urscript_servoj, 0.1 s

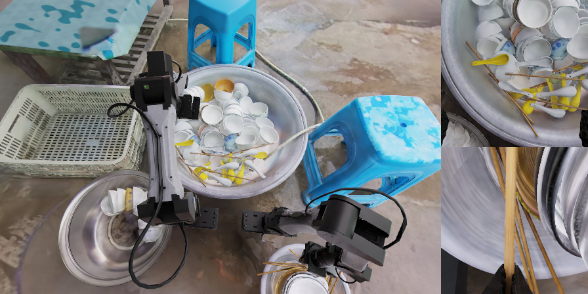R joints -116 102 34 -32 15 -12, -122 -293 196, -16 27 -95, -95 21 22, 5. L joints 12 77 100 -84 7 10, 277 194 568, 48 -1 -88, 0 -100 2, 94. Camera -115 41 1101, 45 2 -89, 8 -100 2
servoj([-2.0292, 1.7716, 0.5950, -0.5612, 0.2576, -0.2104]) # right
rq_move(242) # right
servoj([0.2146, 1.3426, 1.7407, -1.4716, 0.1185, 0.1675]) # left
rq_move(0) # left

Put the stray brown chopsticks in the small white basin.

servoj([-2.0551, 1.8794, 0.5533, -0.3787, 0.2419, -0.2482]) # right
rq_move(255) # right
